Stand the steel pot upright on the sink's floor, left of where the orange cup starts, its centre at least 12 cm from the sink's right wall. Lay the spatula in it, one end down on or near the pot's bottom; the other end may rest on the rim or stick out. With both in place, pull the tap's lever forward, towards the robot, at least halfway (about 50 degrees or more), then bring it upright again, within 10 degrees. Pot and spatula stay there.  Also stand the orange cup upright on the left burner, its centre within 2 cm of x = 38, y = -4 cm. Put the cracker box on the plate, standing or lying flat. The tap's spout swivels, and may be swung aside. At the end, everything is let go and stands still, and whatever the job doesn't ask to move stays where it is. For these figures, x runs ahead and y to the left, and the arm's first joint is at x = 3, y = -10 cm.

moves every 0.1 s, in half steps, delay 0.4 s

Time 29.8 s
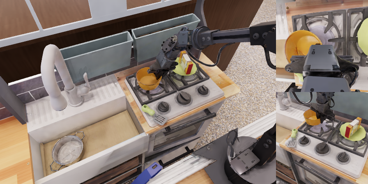C553 R519608351474596513409480463006

R504508517
R505508518504498502494
R505508514
R504506512
R504506512
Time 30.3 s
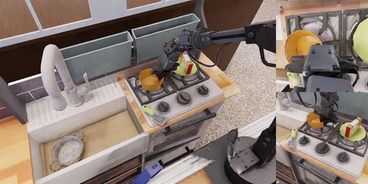C553 R521610353474596512410480461006

R504504509
R504504509
R504504509
R503504508
R503504508
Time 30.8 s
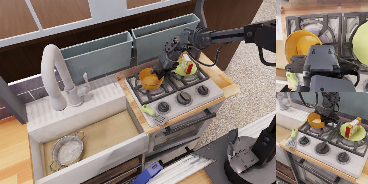C553 R520610354472595512411480459006

R502504506
R502504503
R502502503
R501502504502502499518
R502504499499500498518
R498498497500498500514
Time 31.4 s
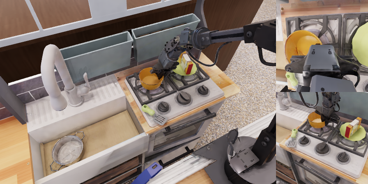C553 R520610355472595513411479459006

R498492497
R496492498
R498498497
hold
R502482496
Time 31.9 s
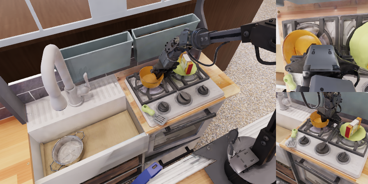C553 R521612356473595514410480461023

R508470494
R511458492
R515458490
R510464476497494495500
R504474461494488492500
R493490441495482489500
R484504425494476487500
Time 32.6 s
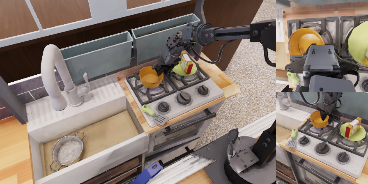C553 R522605355472595515411480459023

R485508433492478489500
R482510437492478486500
R479516432493474483500
R480514443494478487500
R479516453495480486505
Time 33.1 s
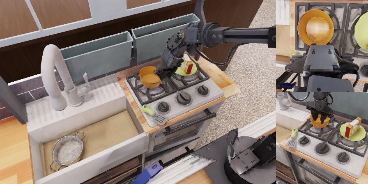C553 R521602343478597508416486448023

R478520459495478486505
R476522458495478486500
R488516472495488489500
R491516480496490491500
R487516482499490491500
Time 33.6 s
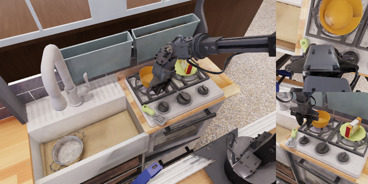C553 R516604332488599503425493434027

R486514480497488492500
R489512484497490492500
R494512487497492492500
R494512487497492492500
R491510487498494494500
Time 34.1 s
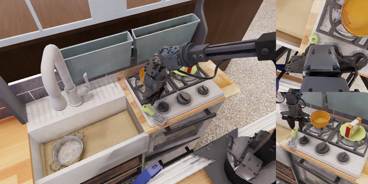C553 R513608327494600501431497428027

R489508488498494494500
R493506493499494496500
R498502497
hold
hold
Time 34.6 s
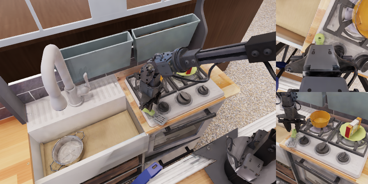C553 R511610324499600499436499424027

hold
R502524499499500498505
R501544502499500498505
R503538500
R502522499
R503516500
R503512500500502500468
